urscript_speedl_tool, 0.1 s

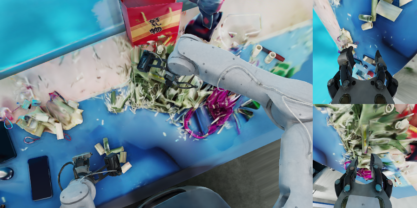R 49 1030 349, -16 99 6, 36 0 93, 36. L -239 1028 39, -15 87 48, 23 50 -83, 59. Camera 1148, 0 97 24, 100 0 0

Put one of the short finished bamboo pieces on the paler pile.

speedl(in_tool([-0.007, -0.001, 0.014, 0.00, 0.00, 0.00]), a=5) # right
rq_move(177) # right
speedl(in_tool([0.073, 0.029, 0.004, -0.19, -0.07, 0.71]), a=5) # left
rq_move(141) # left
